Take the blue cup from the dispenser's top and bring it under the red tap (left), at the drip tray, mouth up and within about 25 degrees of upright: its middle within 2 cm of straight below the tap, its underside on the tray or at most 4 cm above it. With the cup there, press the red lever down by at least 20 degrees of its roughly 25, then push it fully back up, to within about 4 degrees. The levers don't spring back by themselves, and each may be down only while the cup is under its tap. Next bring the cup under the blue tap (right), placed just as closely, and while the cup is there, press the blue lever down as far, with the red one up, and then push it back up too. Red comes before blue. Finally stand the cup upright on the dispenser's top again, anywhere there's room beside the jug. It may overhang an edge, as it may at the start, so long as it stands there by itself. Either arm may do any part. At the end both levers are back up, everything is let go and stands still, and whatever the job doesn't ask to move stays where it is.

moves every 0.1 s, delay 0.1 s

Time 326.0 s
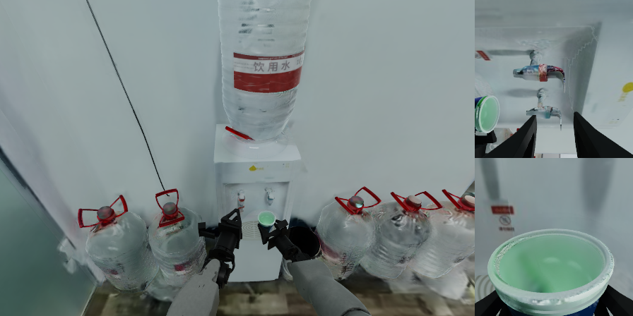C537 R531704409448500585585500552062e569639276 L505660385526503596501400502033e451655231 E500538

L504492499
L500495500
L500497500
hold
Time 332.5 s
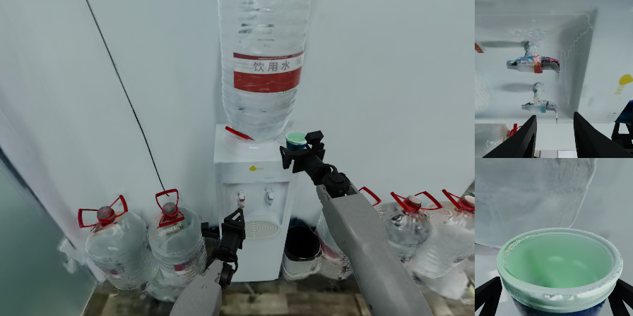C537 R550613419465499594594500535089e589645265 L507659384528501596500400501033e452655230 E500538

R510500473
R515500466
R516499462
R513499466
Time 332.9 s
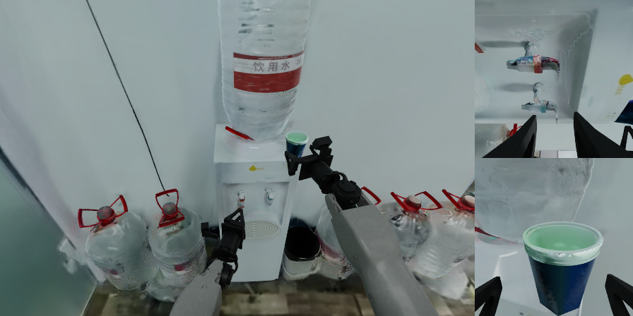C537 R553611408464499593593499536089e593648257 L507659384528501596500400501033e452655230 E500538

R511501471
R507501479
R506501485
R504500493
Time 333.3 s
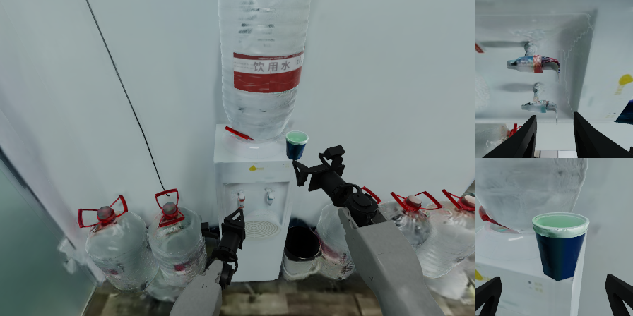C537 R557611397464500593593499536089e597651247 L507659384528501596500400501033e452655230 E500538

R502500498
hold
hold
hold
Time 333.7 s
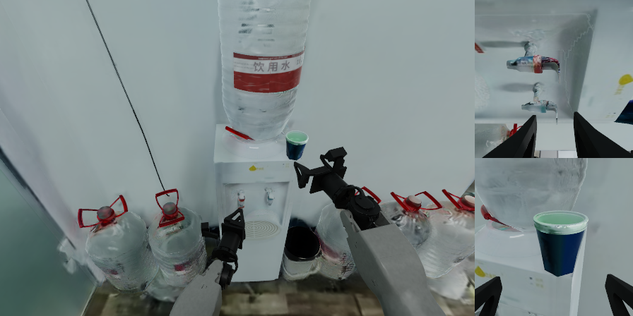C537 R557611396464500593593500536089e597651246 L507659384528501596500400501033e452655230 E500538

hold
hold
hold
hold
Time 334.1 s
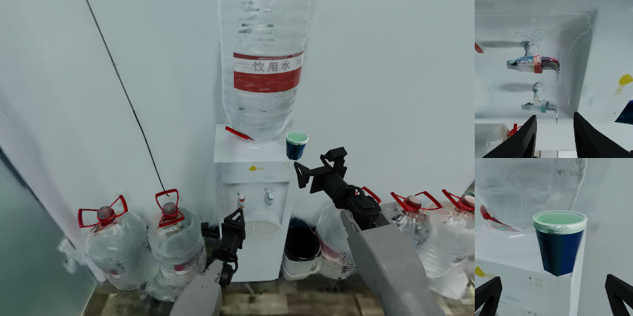C537 R558611396464500593593500536089e597651246 L507659384528501596500400501033e452655230 E500538

hold
hold
hold
hold
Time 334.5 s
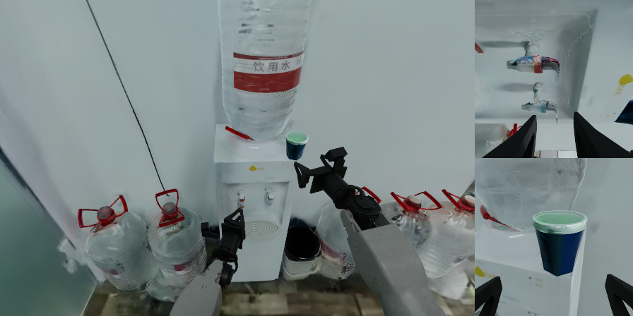C537 R558611396464500593593500536089e597651246 L507659384528501596500400501033e452655230 E500538

hold
hold
hold
hold
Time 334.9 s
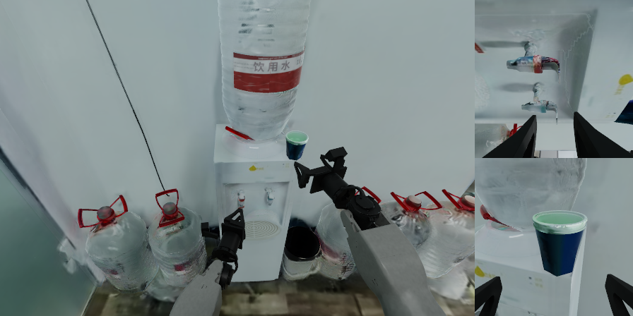C537 R558611396464500593593500536089e597651246 L507659384528501596500400501033e452655230 E500538

done
